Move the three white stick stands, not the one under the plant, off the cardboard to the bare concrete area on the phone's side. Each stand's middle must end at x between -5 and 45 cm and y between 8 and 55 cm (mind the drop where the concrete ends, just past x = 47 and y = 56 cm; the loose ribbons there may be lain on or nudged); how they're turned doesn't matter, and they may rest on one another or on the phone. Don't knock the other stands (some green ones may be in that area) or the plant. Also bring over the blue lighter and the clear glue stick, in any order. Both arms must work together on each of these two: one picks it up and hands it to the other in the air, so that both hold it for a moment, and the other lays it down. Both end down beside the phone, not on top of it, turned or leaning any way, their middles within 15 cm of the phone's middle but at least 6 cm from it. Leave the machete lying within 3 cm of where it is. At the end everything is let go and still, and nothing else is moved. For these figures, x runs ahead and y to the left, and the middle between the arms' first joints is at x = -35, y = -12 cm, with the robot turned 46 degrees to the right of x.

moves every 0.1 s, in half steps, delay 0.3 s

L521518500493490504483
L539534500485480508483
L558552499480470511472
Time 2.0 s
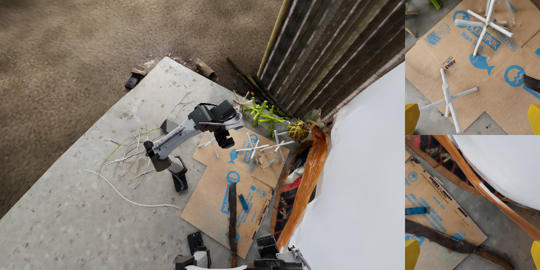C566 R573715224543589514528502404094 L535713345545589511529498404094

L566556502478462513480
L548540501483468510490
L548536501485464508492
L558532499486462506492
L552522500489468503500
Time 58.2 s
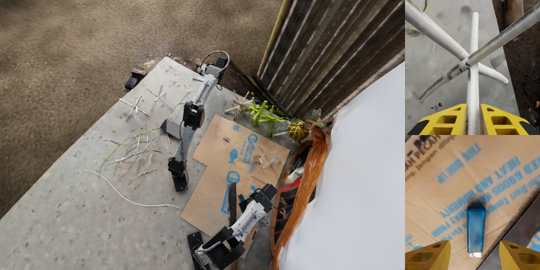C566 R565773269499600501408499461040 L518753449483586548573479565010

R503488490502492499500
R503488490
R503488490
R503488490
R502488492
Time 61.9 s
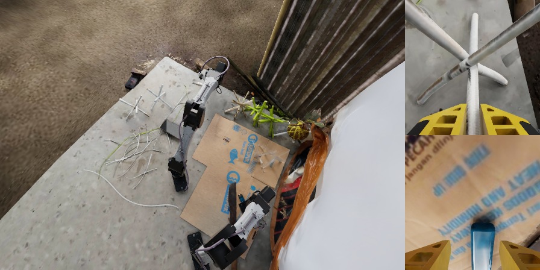C566 R566781269502600503407503464040 L517763449481587545573482566010

R484528498494500507500
R484528498494500507500
R484528498494500507500
R486524498495500505500
R492514500
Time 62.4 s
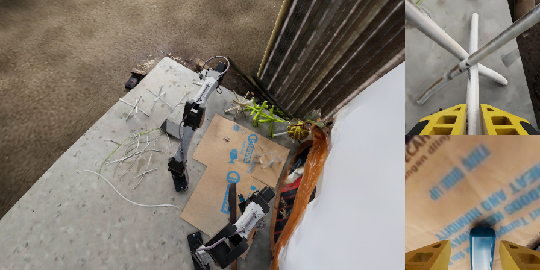C566 R566783269501600503407502464040 L517763449481587545573482566010

R496506499
hold
hold
hold
hold
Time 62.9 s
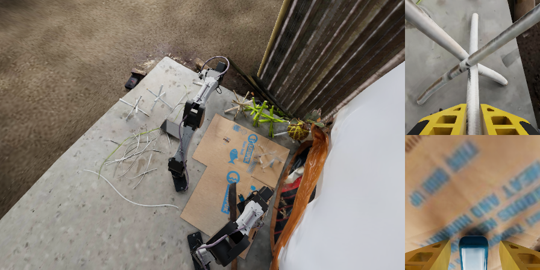C566 R564786269499600501406499465040 L517763449481587545573482566010

R502500501500498500460 L500500500500500500540
R502500501500498500460 L500500500500500500540
R502500501500498500479 L499494502502500501527
R502500501500498500479 L498486508
R502500501500498500479 L498486508
L498486508
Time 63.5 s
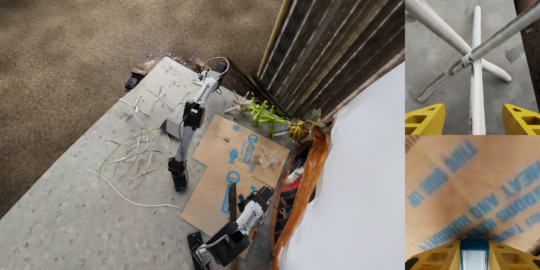C566 R564786269499600501406499465021 L518765448482589543573483566049

L498486508
R502476501 L504452495508500500500
R502454501 L510416480513500497500
R506430510505492497490 L520386456514506494500
R517408528515484490490 L530362436518510488500
R521410537525476486490 L541390418512520487494
R521418543529472485490 L547436413504526487494
R515430542528470489490 L546478415495530488500
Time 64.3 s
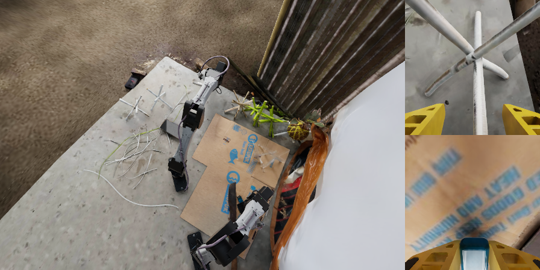C566 R562784267494600497407494464021 L517760446482588544573482566049

R512438541527468491490 L547500413491536489495
R511438542530468490490 L550498410491538489495
R513434543530468488490 L550486410493540488500
R513432543532468488490 L548478409494540484500
R517432544532466488490 L544480406494542484500
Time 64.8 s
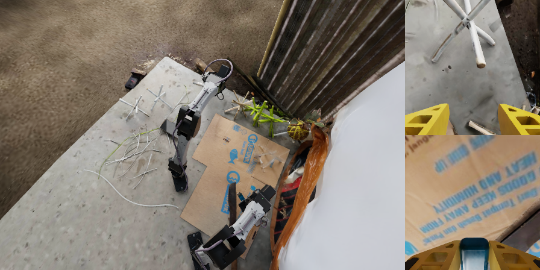C566 R563777271496600506415500448021 L524747429496587549580474554040

R517434544532468488490 L540486407494540486500
R517432544533468486490 L541488405494542486500
R515432544533468486490 L539490405495542486500
R515430542533468484490 L536490406495542486500
R518428540533468484490 L533488403496542484500
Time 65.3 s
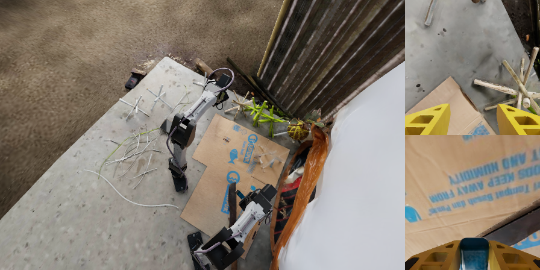C566 R563773276495599516427507432021 L531745412512589544588470537039

R516428540534468482490 L531488403496542484500
R518428538534470482490 L529490404495542486500
R517428538534470482490 L527490404496542484500
R517426538534470482490 L523492401496542484500
R517426536532470482490 L520492404494542484500
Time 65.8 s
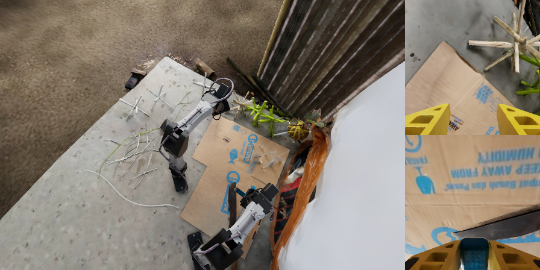C566 R563770281493596526440517422021 L534744396526588538591464520039

R517424536533470480490 L521490402496542484500
R517422538535470479490 L517490399496544484500
R515424535535472479490 L516492403496542484500
R515422535535470479490 L515490402496542484500
R515422535535470479490 L511494399496544484500
